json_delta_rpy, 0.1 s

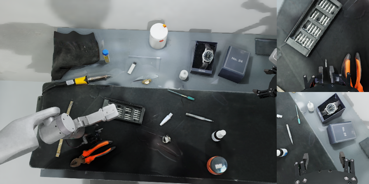R 460 -391 202, 29 50 -82, 86 -50 0, 71. L 314 146 38, 16 -31 -94, -89 -47 0, 16. Camera 142 -10 1208, 26 1 -97, 4 -100 0

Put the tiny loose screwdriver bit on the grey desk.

{"left": {"position": {"x": -0.3, "y": -0.5, "z": -0.9}, "grip": 0.21}}
